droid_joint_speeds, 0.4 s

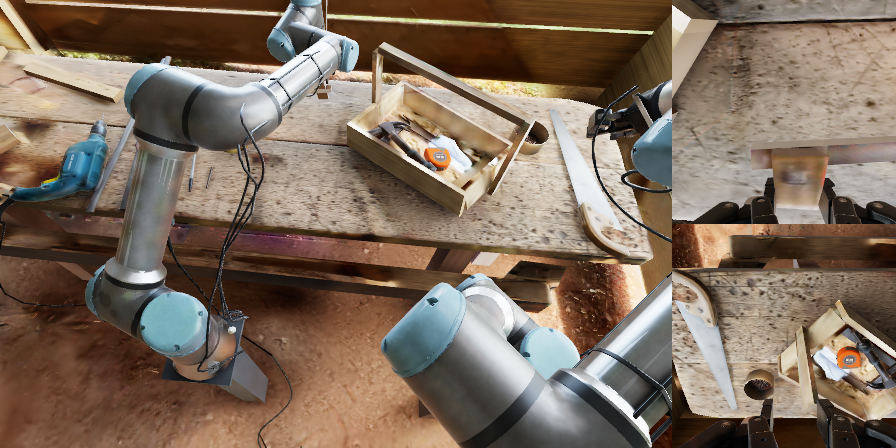R joints 44 -126 109 -95 -69 -41, 380 -424 431, 50 0 -87, 0 100 0, 40. L joints 68 -44 57 -116 -91 -22, 833 172 129, 20 -9 -98, 0 100 -9, 37. Camera -180 44 963, 50 3 -86, 9 -100 2

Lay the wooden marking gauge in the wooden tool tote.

[0.00, 0.00, 0.00, 0.00, 0.00, 0.00, 0.54, 0.01, -0.12, 0.10, 0.01, 0.00, 0.01, 1.00]
